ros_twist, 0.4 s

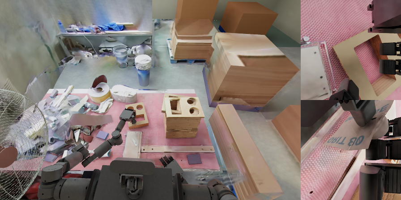R 239 -165 105, 37 30 -88, -90 -14 -42, 0, tips -61 -84 119, -59 -91 115, -31 -93 95, -6 -90 64. L 628 127 117, -12 -28 -95, 95 23 -19, 51, tips -57 80 131, -65 136 125, -42 161 129, -11 105 32. Camera -100 -66 1216, 67 3 -74, 5 -100 1

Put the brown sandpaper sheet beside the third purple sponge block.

right_twist: {linear: {x: 0.071, y: 0.044, z: -0.007}, angular: {x: 0.15, y: 0.21, z: -0.05}}
right_gripper: {position: 0.000}
right_thumb: {thumb_x: 0.000, thumb_y: 0.000, thumb_z: 0.000}
right_index: {index_x: 0.000, index_y: 0.000, index_z: 0.000}
right_middle: {middle_x: 0.000, middle_y: 0.000, middle_z: 0.000}
right_ring: {ring_x: 0.000, ring_y: 0.000, ring_z: 0.000}
left_twist: {linear: {x: 0.000, y: 0.000, z: 0.000}, angular: {x: 0.00, y: 0.00, z: 0.00}}
left_gripper: {position: 0.052}
left_thumb: {thumb_x: 0.000, thumb_y: 0.000, thumb_z: 0.000}
left_index: {index_x: 0.000, index_y: 0.000, index_z: 0.000}
left_middle: {middle_x: 0.000, middle_y: 0.000, middle_z: 0.000}
left_ring: {ring_x: 0.000, ring_y: 0.000, ring_z: 0.000}
